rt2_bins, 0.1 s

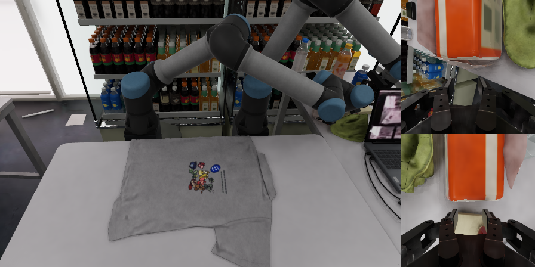R 72 -772 80, 23 26 -94, 91 28 30, 40. L 2 -549 68, 68 3 -73, -71 -21 -67, 40. Camera -923 15 738, 76 -3 -65, -2 -100 1

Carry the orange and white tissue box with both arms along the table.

0 128 129 127 128 128 128 135 128 127 127 128 128 128 136
